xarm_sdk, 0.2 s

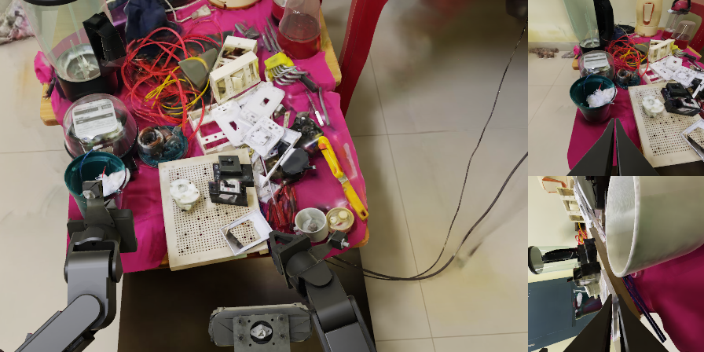R 465 -46 40, 84 43 -34, -28 -18 -94, 7. L 454 237 202, 91 0 -41, 0 -100 0, 2. Camera -110 10 1094, 56 -3 -83, -6 -100 0
right.set_servo_cartesian([465.4, -46.1, 40.3, -109.6, -1.8, -61.9])
right.set_gripper_position(55)
left.set_servo_cartesian([453.6, 237.0, 201.9, -180.0, -65.6, -0.1])
left.set_gripper_position(15)

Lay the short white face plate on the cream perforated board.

right.set_gripper_position(328)
left.set_servo_cartesian([453.7, 237.3, 201.8, -179.8, -65.5, -0.2])
left.set_gripper_position(20)
